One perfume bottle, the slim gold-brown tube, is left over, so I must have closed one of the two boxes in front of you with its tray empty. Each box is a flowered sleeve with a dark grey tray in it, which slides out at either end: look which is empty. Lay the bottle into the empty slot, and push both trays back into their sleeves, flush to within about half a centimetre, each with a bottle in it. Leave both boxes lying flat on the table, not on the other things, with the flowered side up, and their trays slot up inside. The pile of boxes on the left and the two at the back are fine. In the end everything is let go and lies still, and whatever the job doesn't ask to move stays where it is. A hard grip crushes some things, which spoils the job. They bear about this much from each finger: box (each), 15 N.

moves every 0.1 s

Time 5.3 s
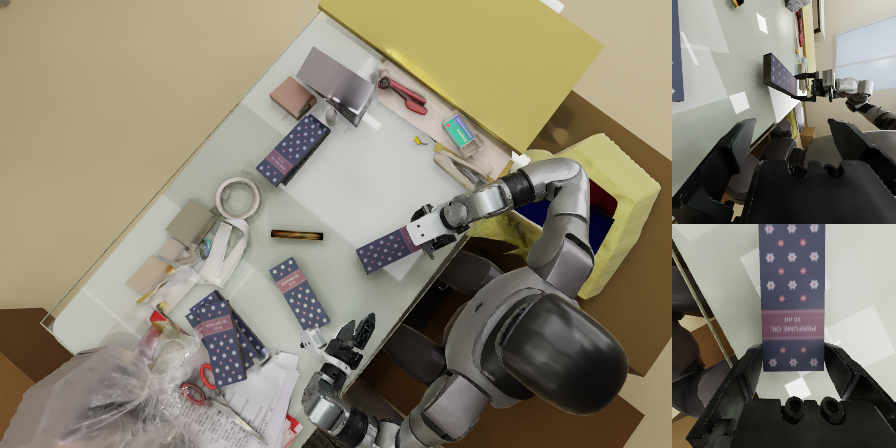C582 R547779280465591478457505590061e601720301 L515757239549538579538410520082e523734184

R506502485500478500500 L514517515498507484500
R506502488500481500500 L513517513498506486500
R505502490500484500500 L511515512499505489500e490498510
R504502495500491500500 L506509507499503494500e491495504
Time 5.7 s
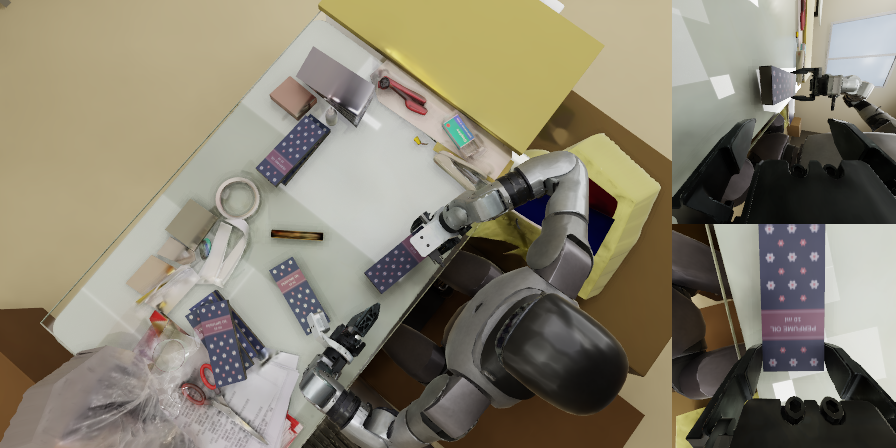C582 R549779276470591471438505579061e599718303 L520763243560532574524405521082e520735188

R503504496500493500500 L505505507501501495500
R502505498501494500500 L504504508501501496500
R501506499501494500500 L502504508501501496500
R501505499500495501500 L502503507501501497500
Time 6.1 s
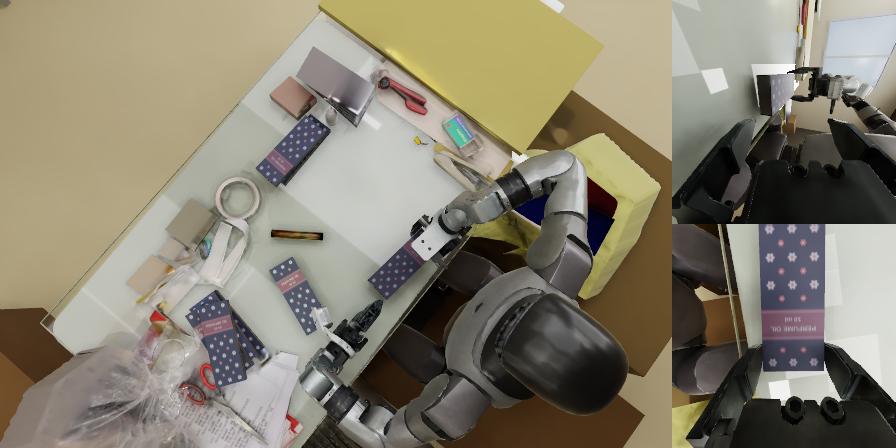C582 R549781275473591469433505574061e598718303 L522766245562529573519404522082e519735190

R501504499500496501500 L501503505501501498500
R501503500501496501500 L501502506
R501504500501496500500 L500502506501501499500
R500503500500496500500 L500501506501501498500e493496504
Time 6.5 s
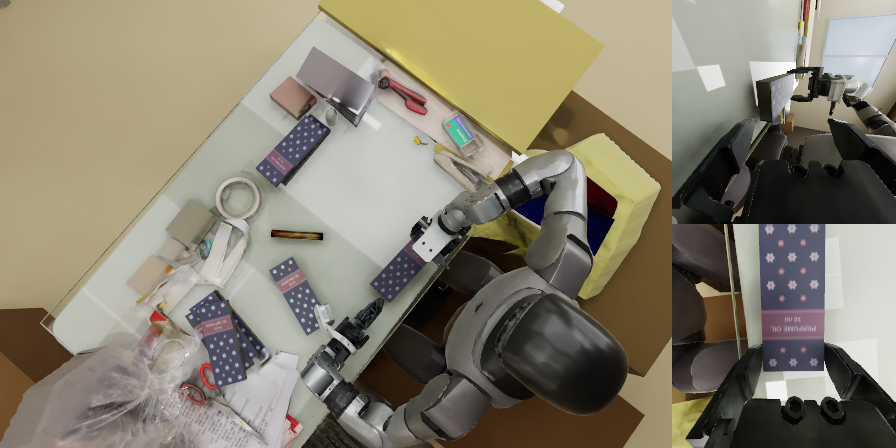C582 R550782275474591468429505571061e598718303 L523767246564528572517404522082e519735191

R501503500500497500500 L500501505e492495504
R501502500 L499499504
L499497504
L496497503
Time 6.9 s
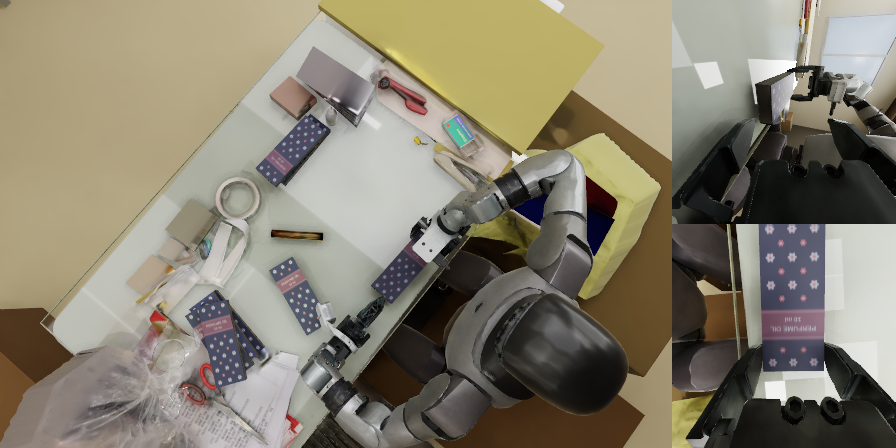C582 R550782275475591467428505569061e598718303 L524768246565527571515404522082e517734191

L496496503
L496496503
L496496503
L497497502
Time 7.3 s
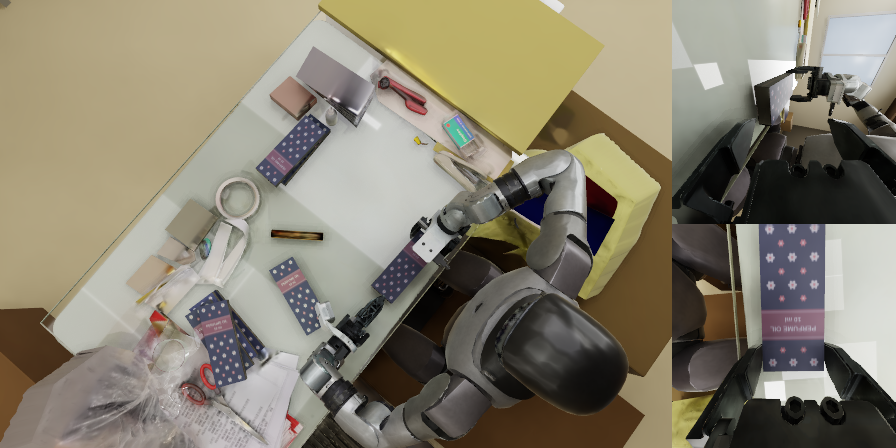C582 R550782275474591467428505569061e598718303 L524768247565526571516404521082e517734191

L498498501
L498499501
hold
hold
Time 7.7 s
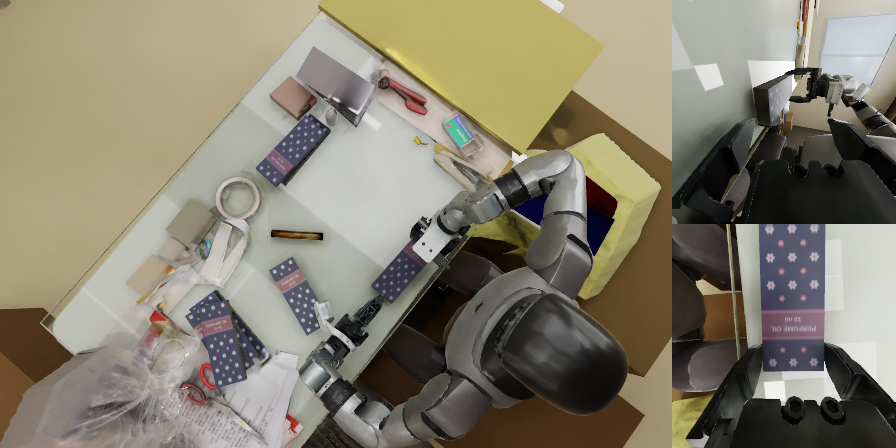C582 R550783275474591467428505569061e598718303 L523767247565526572516404521082e517734192

hold
hold
L508503506
L516506513
L520505517
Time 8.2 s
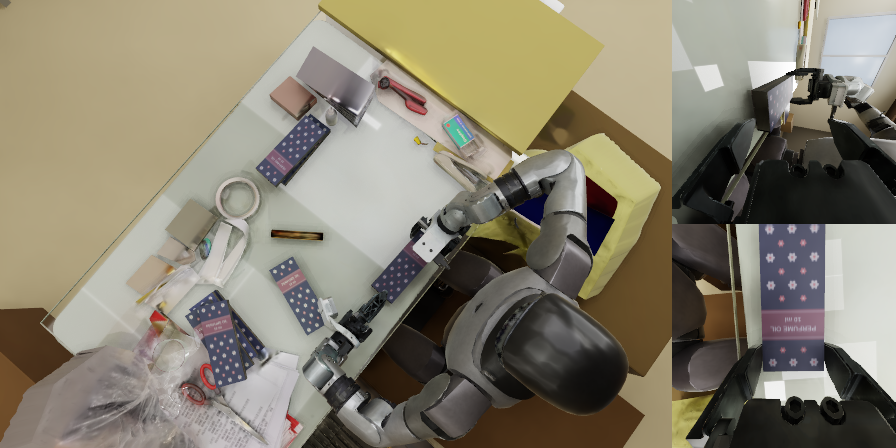C582 R550783275474591467428505569061e598718303 L526769250564526572517403520082e519736193

L519503517
L513503509
L512500508
R498499499 L512500509
